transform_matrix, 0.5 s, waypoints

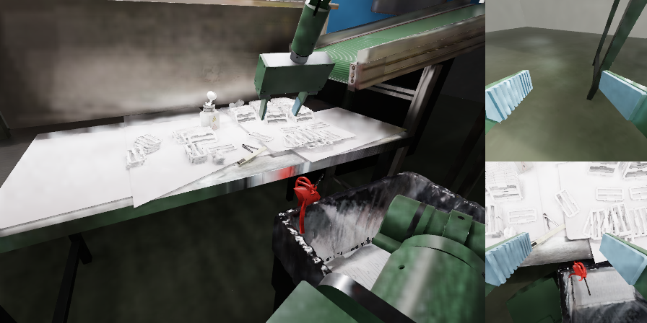R 468 -504 142, 42 -22 -88, -46 -89 1, 86. L 478 396 -304, 94 -1 -35, 0 -100 3, 86. Base. Head -44 30. Camera 119 -36 329, 62 -60 -50, -70 -72 0
right matrix: 0.786 -0.457 0.415 0.468 -0.399 -0.889 -0.223 -0.504 0.472 0.010 -0.882 0.142; gripper: 0.086
left matrix: 0.346 0.000 0.938 0.478 0.027 -1.000 -0.010 0.396 0.938 0.029 -0.346 -0.304; gripper: 0.086
base: 0.000 0.000 0.000
head: -0.767 0.523

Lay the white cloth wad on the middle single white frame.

right matrix: 0.490 -0.837 0.244 0.503 -0.833 -0.532 -0.153 -0.470 0.258 -0.128 -0.958 0.118
left matrix: 0.347 0.001 0.938 0.478 0.028 -1.000 -0.010 0.396 0.937 0.030 -0.347 -0.305
